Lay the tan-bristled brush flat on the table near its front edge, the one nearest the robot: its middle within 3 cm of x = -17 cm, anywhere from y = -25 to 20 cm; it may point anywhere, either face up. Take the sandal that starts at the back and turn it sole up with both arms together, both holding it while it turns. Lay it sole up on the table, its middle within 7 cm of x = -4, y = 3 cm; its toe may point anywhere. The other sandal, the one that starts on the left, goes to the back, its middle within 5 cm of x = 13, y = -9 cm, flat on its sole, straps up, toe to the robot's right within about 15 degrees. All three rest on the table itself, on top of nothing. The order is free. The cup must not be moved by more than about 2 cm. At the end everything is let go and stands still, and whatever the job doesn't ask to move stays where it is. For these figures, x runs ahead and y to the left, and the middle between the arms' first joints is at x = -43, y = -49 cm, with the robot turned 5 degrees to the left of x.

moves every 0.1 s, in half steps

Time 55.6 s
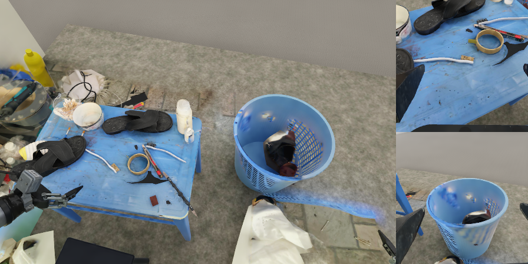C560 R629673283478527594597501522101e586666146 L408674315543559568584500446101e387641177

R458502519498492516460 L512504528500510506460
R417506537496484534460 L521508557503520511460
R393506550494478540460 L528508571505526514463
R393506548494480540472 L522510569503524513483e437452589
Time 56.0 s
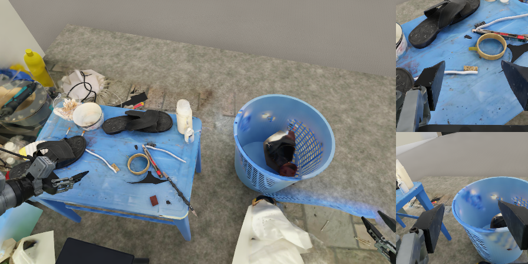C560 R614674290463523590592524531057e590667149 L413675326548561563576507435059e379638189

R393504548494480540484e544486513 L524510570503524513494e443448595
R391504547494480540493e552478513 L522514567501524515500
R388512544490480539500 L520514569502524515500
R386512544490480541500 L522512569503526513500
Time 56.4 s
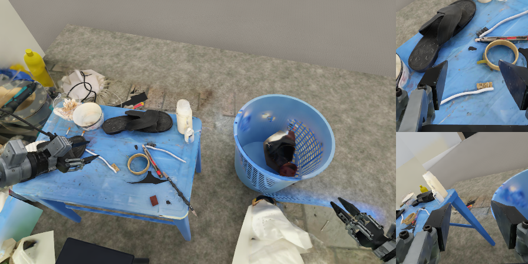C560 R593675299447514583576551540046e598666153 L419677340553564555561516423056e369630209

R384504545490482541500e551496533 L520514569503524513500
R382502543486484540500e558486533 L520514571503524513500
R376508535481484536500 L522514569501524515500
R376504535481486536500 L520514571502524515500
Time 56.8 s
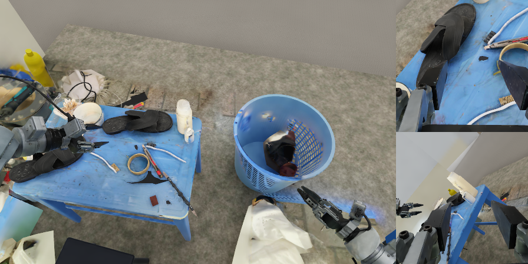C560 R570676308436506577555574539046e607667161 L424679354556568547544524413056e366625230

R376496535479488534500e545508550 L522516571503524513500
R374494533475488533500e556498557 L522524571503522513500
R372498528472488530500 L523540565501518513500
R372496526470490528500 L523554557500516510500
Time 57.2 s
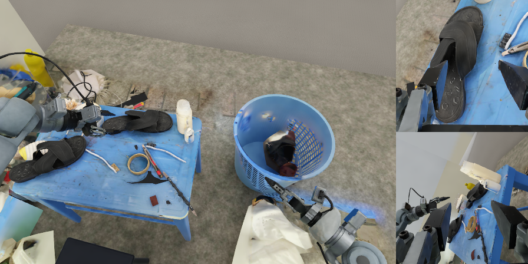C560 R547676315431505572533591525046e613671172 L430684368557572540528529408056e368621249

R372490526470490528500e534524579 L516562537500508506500
R372488526470492528500e532524588 L509562521
R390496520472492522500 L507550506
R404492515478492521500 L510536502
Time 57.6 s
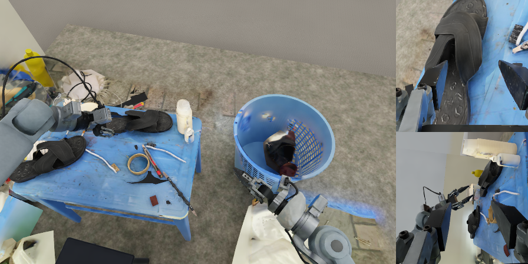C560 R524675321426507567515599506046e616678186 L433694372556573539525530408056e370620257

R431490514486494515500 L506518501
R450494510489496512500e496520540 L502510500
R476498506495500505500e504504524 L500502500
R492502500
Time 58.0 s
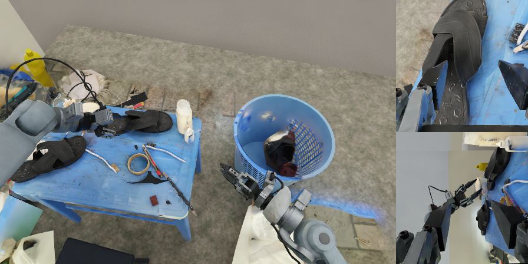C560 R516674322425506566509600500046e614683193 L433695372556573539525530408056e370620257

hold
hold
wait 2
L512516509
L523530516
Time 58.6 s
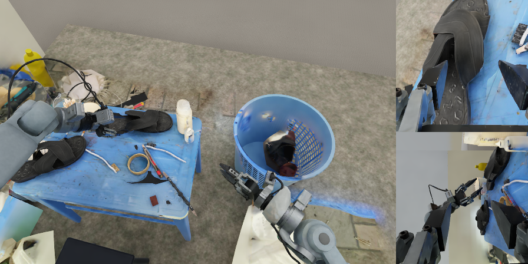C560 R516674322425507566509600500046e615683193 L434697374556573539525530408056e371620259

L529540517
L526538519
L523534516
L519530513
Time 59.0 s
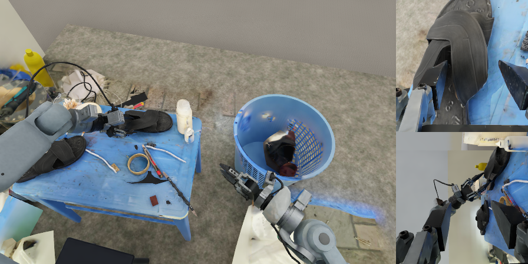C560 R516674322425507566509600500046e615683193 L440704377556573539525530408056e373620265

L512522509
L511516507
L505508505
L501502502
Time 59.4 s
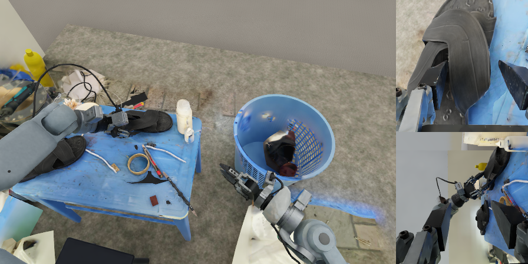C560 R516674322425507566509600500046e615683193 L441707378556573539525530408056e374621268

hold
hold
hold
L500500500500500500460
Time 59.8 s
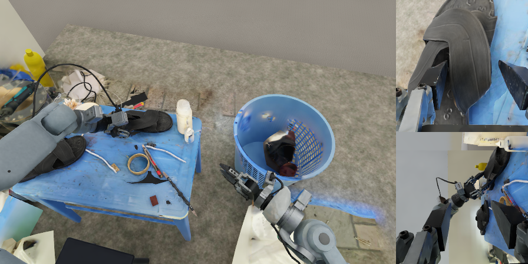C560 R516674322425507566509600500046e615683193 L441707378556573539525530408051e374621268

L502500500500500500460
L502500499498500500460
L503500497498502500460
L503500497500502500460
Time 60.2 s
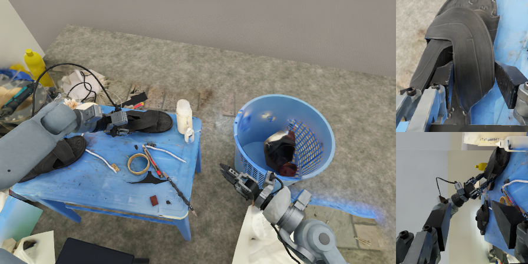C560 R516674322425507566509600500046e614683193 L441706379556573539525529408041e374620268

L502502499500500500460
R470502503500496500500 L503474497
R443504506 L503448495
R430502509500494502500 L503410480
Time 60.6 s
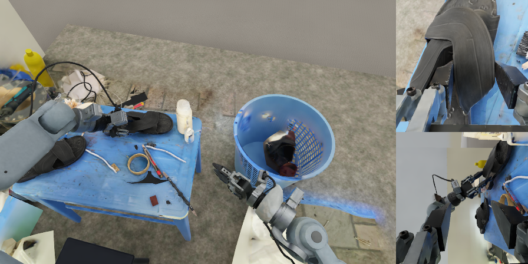C560 R509675323424507564509600500046e611687197 L441702375556575537525527407041e373620265

R428502509500494502500 L500386467
R429502511500494500500 L501392438504502499490
R428502509500494502500 L501406420504504499490
R429502511500494502500 L500426407504506499490
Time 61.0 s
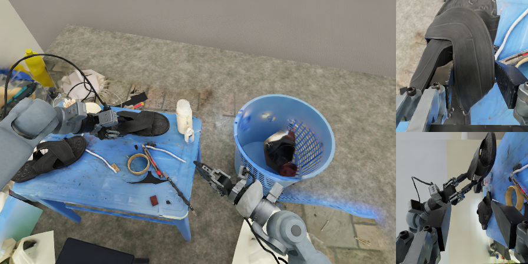C560 R496675324421507561509600500046e604693205 L440686364556575536524527407041e368620252

R428506509500494500500 L500436401505506497490
R430504509500494500500 L499442397504506499490
R428504509500494500500 L497444396504504499490
R438504509500494500500 L499448411504504499490
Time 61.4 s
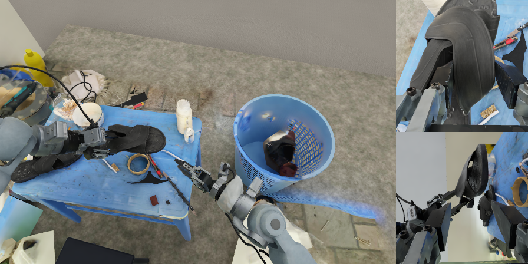C560 R481676326419507558509600501046e595699214 L439675340558574534521528406041e366626230

R447504507 L498456425504504499490
R461504507500496500500 L498466448
R470502505 L497474464
R484504504e482506506 L498482485
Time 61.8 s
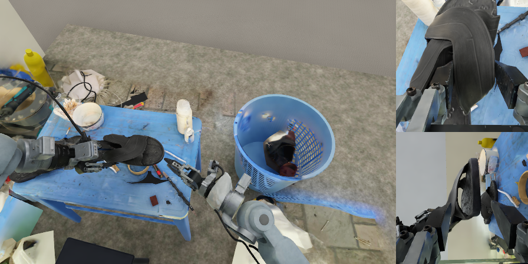C560 R474676327417507556509600501046e590701218 L439670329559574534519528406041e367630219

R493502502 L496488499
L497494505
L497494505
L497494505
L494494507
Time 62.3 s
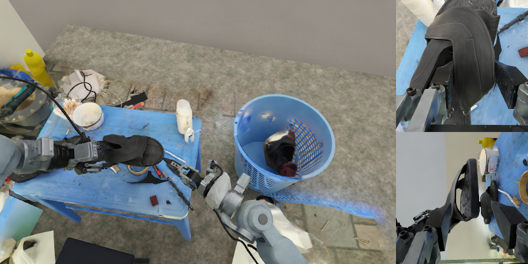C560 R474676327417507556509600501046e589702218 L440670328559574534519529406041e367630219

L497494505
L497496503
hold
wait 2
R481502510
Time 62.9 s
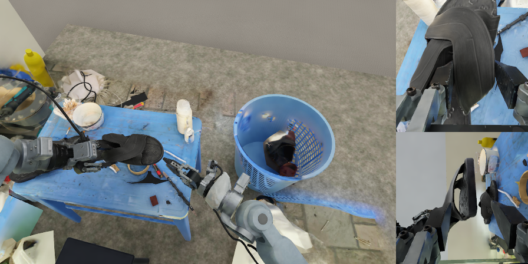C560 R473676328417507556509600501046e588702219 L439669329558573535519529406041e367630218

R464504520
R454504526
R454504528
R459504525e488498549
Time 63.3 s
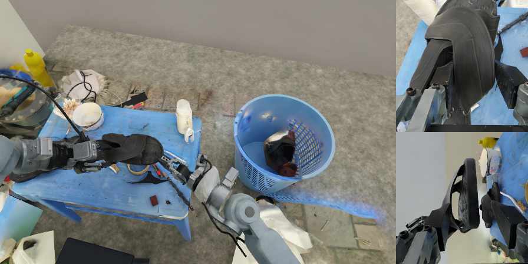C560 R465677333417507556508600501046e582704225 L439669329558573535519529406041e367630218

R464504520e499494547
R476504513
R481502510
R488498505500498500460
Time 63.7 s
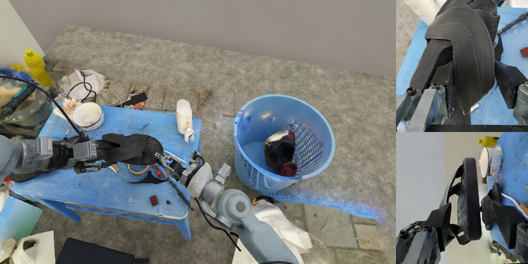C560 R461678335417507556509600501041e581703230 L439669329558573535519529406041e367630218

R496498501500498500460e509494515
R500500500500500500466e512494509
R500500500500500500485
R500500500500500500486
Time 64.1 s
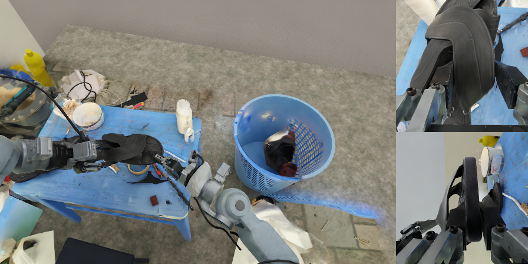C560 R460677336417507555509600501015e582703232 L439669329558573535519529406041e367630218

R500500500500500500486
R500500500500500500486
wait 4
R503498505507500498490 L503502505506502500490
R503496511513500497490 L504502509513502497490
R506494518520500495490 L505504514522500495490
R507492522526500494490e528484528 L507504514526498494490
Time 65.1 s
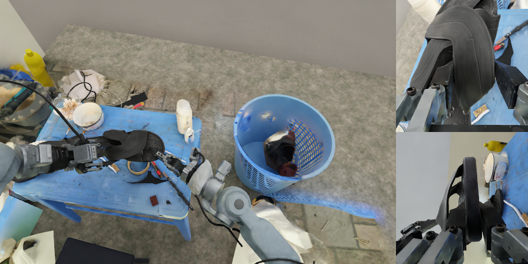C560 R461676339418502557511599512015e584702234 L440669331561567543519540410041e368632214

R510488525532498494490e534480531 L510502517532498494490
R512484526537498493490 L512498517536500495490
R513480522537500491490 L513496514537500493490
R514476520537500491490 L516494512537500493490
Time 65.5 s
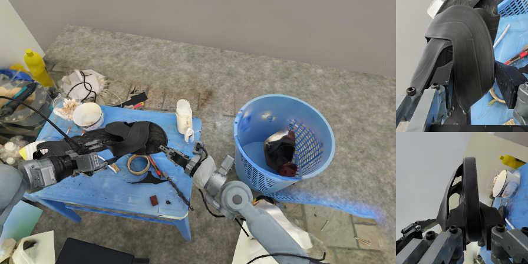C560 R464671344417492556516591538015e589698239 L442668335563550559522561424041e371636204

R517472516537500493490 L518490509537500491490
R517470513539500493490 L519486505537500491490
R518466509539500493490 L520484503537500491490
R519462507537500491490 L522480501537500491490
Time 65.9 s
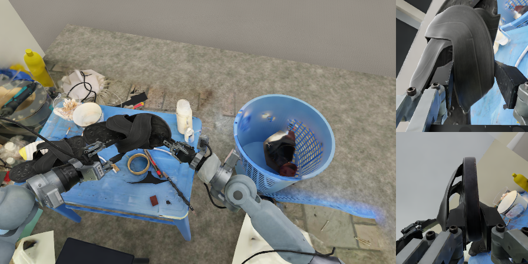C560 R468664346416481551520576562015e593695243 L446664337566528570526579444041e375640196

R522456503537500491490 L525476500537500491490
R523454499539500491490 L525474498537500491490
R524452496539500493490 L526470496537500491490
R522450493539500493490e512488509 L526468494537500491490
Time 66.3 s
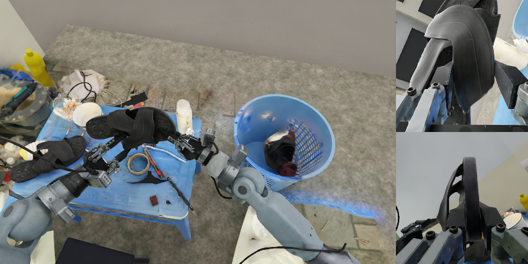C560 R472654345415472545524555580015e598691246 L450658337566504575530590468041e379647192

R523444491539500493490e512488509 L527464492537500491490
R524442487537500493490 L527462490537500491490
R527438484539500491490 L530458489537500491490
R527434482539502491490 L532454489538502489490
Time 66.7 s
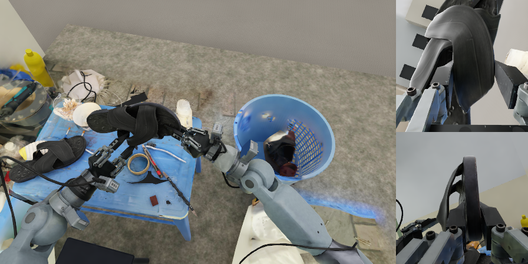C560 R477643341413466536526529592015e602688249 L455650335566480573535594494041e384658192

R528432480539502493490 L532450487538502489490
R527430476539500493490e514486510 L531450485537502491490e517546523
R528428472541500494490e512486509 L533446481539502491490e509538529
R530426470541500494490 L533444481539502491490
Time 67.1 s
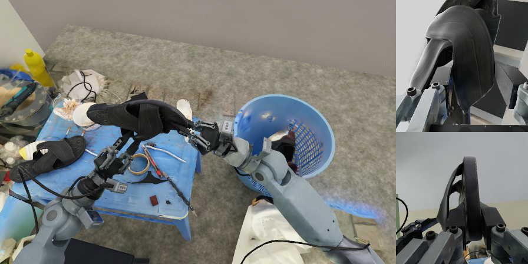C560 R482630336411462525527501596015e606684251 L461639332564457563540589520041e388668197

R529428468539500493490 L533444481537502491490
R529424466541502494490 L534440480538502489490e509538546
R530424464541502494490 L534438478540500489490e501528554
R530424462539500493490 L535438476539502491490
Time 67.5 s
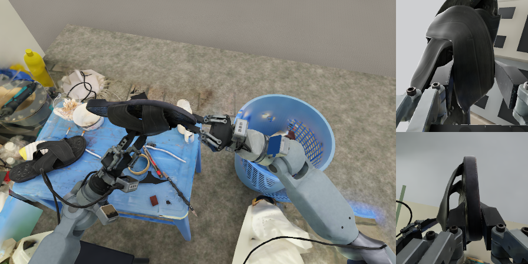C560 R487616329409461514526473592015e610678253 L467627328561437549545578544041e391677205

R529424460539500493490e511480513 L535436476539502491490
R529422458541502492490e509482515 L535434476539500491490
R529422456541502494490 L535430474539500491490e516534570
R530422454541500494490 L536430472539502493490e514528578
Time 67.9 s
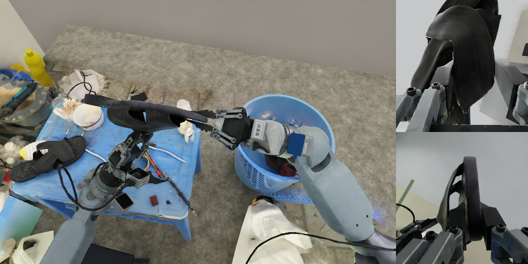C560 R493601320407464504524447581015e613673256 L474614322557423529549560563041e397686218

R530424454541500494490 L536430472539502493490
R530424452541500492490 L536430472539500491490
R531426450541502492490 L536428470539500491490
R531426450541502494490e504470524 L536428470541502492490
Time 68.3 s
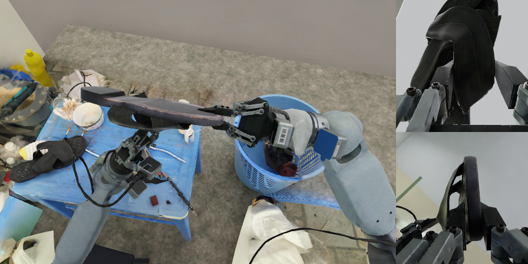C560 R499589312405468495521427565015e617666260 L480601317553416509552540575041e402692232

R531426450541500494490e502470527 L536426470541500494490
R531426450541500494490 L534426469539500493490
R529428449541500494490 L535424467539500491490
R531430450541500494490 L537426468539502491490
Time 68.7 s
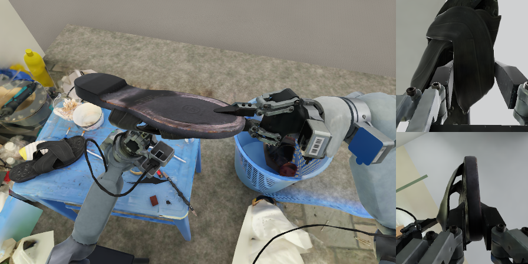C560 R505573300404477486516409539015e618657266 L487585310548414481553511584041e413694255

R531432450541500494490 L537426468539500491490
R531432450539500493490 L537426468539500493490
R528438455537502493490 L534432471536500495490e540462603
R527444459534502494490e495454530 L531438475534500494490
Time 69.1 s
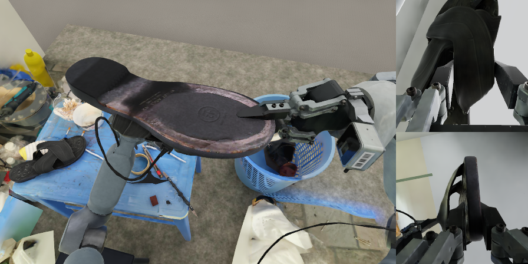C560 R511561290403487482511401513015e620647270 L493571303544420458554486583041e422689275

R522456468528500495490e494462523 L528450480528500495490
R519460474523500498490 L523456483522500495490
R513472481517500498490 L515468487515500498490
R510478484513500499490 L513478491511500499490
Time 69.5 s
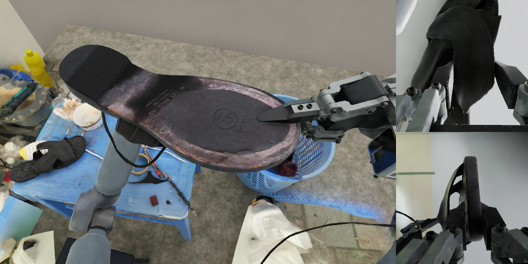C560 R514555285402492480508400498015e619641273 L497563299541426447553472580041e428683287

R506488493 L509490498
R502494499e505492497 L506496501
Re505494495 L503502503
L504502501
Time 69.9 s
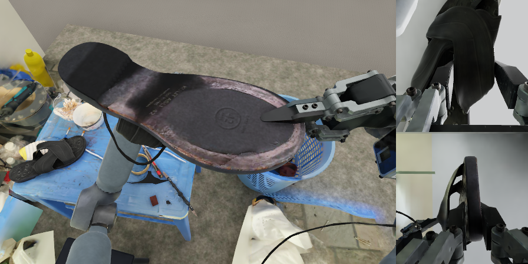C560 R515554285402493480508400496015e620639273 L497562299541427446553471580041e429682289

L504502501
L503502503
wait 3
L502500500500500500514
L502500500500500500513
L502500500500500500512
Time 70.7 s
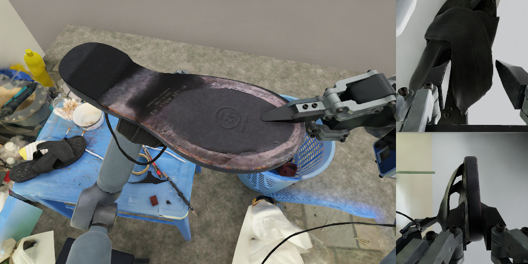C560 R515554285402493480508400496015e620639273 L498562299541427446553471580051e429682289

hold
hold
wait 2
L488528516
L476556529
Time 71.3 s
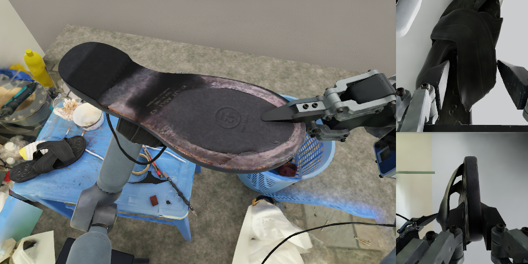C560 R515554285402493480508400496015e620639273 L496565300540427445554470579053e428683287

L460566552488496499518
L447564557480496499518
L423558561464496497513
L408550566451496496500
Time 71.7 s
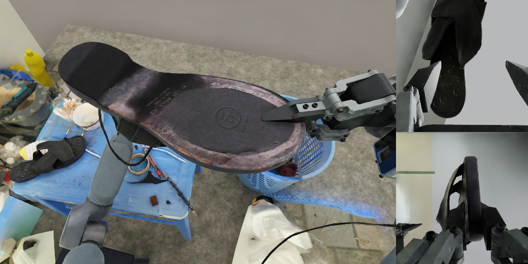C560 R515554285402493480508400496015e620639273 L484577312540417461552485584070e420689274

L402550562450496496500
L403548560450496496500
L405548561450496496500
L405550559449496498500
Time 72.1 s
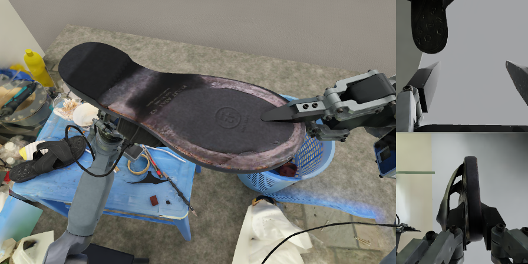C560 R515554285402493480508400496015e620639273 L463586326537407494550514585071e409693252

L405550561449496498500
L405548559449496498500
L406550555450496496500
L407550551451496496500
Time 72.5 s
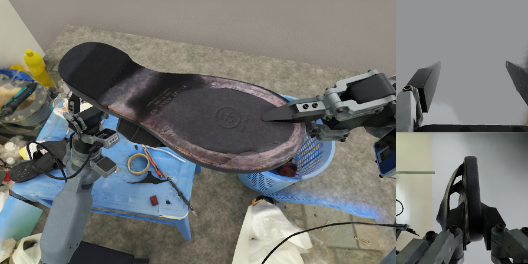C560 R515554285402493480508400496015e620639273 L443597339533410529549543576071e399689231

L412552546449496498500e447450407
L413552542449496498500e446442408
L420554534451498498500
L421556530451496498500
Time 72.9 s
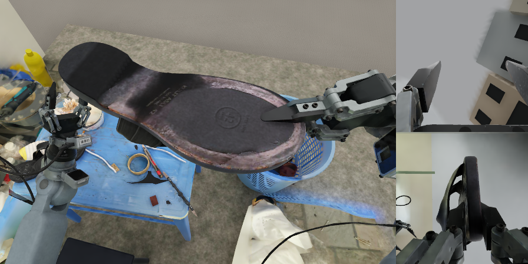C560 R515554285402493480508400496015e620639273 L425608348529426561550566556071e390679214

L422556524449496498500
L423556520449498498500
L427556513451498498500
L428560509451496498500
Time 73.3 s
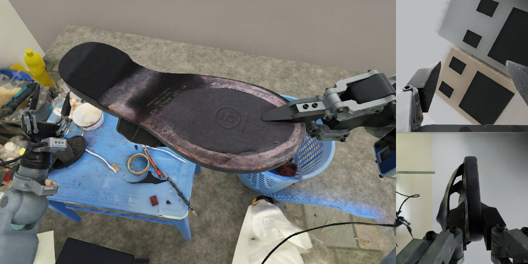C560 R515554285402493480508400496015e620639273 L409621352526452584552580530071e386667199

L432562502449496498500
L435562496449496498500
L436562490451496498500
L435564486451496498500
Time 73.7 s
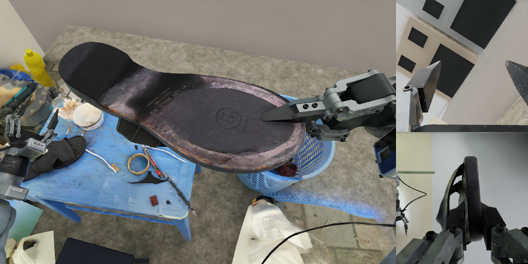C560 R515554285402493480508400496015e620639273 L396635352523486596554584500071e384655189

L435566480449496498500
L436568476450496496500
L441568473451496496500
L442572469451496496500
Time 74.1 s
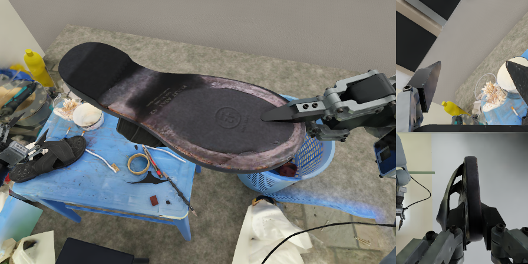C560 R515554285402493480508400496015e620639273 L384650346521521596557577471071e382646186

L440572467450498496500
L440572467450498496500
L438570466451496498500
L441572465449496498500
